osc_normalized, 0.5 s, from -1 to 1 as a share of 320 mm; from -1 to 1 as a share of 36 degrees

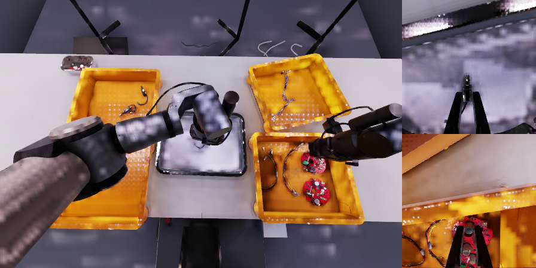R 252 -435 32, 1 0 -100, -17 -99 0, 15. L 305 -14 24, 0 0 -100, -21 -98 0, 14. Camera 147 3 602, 29 1 -96, 2 -100 0

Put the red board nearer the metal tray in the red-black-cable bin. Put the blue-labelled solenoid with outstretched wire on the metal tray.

[-0.002, 0.000, -0.003, 0.000, 0.000, 0.000, 1.00, 0.000, 0.000, -0.002, -0.003, 0.001, -0.002, 1.00]
